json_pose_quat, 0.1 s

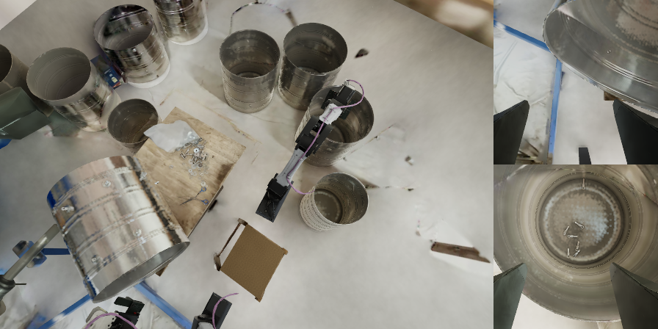R -73 -860 39, -2 -64 -77, -100 3 0, 86. L 275 352 305, 83 -2 -56, -2 -100 0, 87. Camera -9 -16 1324, 14 -27 -95, -88 -48 0
{"right": {"position": [-0.073, -0.860, 0.039], "rotation": [0.244, 0.655, -0.675, 0.237], "gripper": 0.086}, "left": {"position": [0.275, 0.352, 0.305], "rotation": [0.005, 0.882, -0.008, 0.471], "gripper": 0.087}}

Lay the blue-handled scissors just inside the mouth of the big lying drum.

{"right": {"position": [-0.073, -0.861, 0.043], "rotation": [0.248, 0.654, -0.673, 0.239], "gripper": 0.087}, "left": {"position": [0.268, 0.332, 0.300], "rotation": [0.022, 0.877, -0.007, 0.480], "gripper": 0.045}}
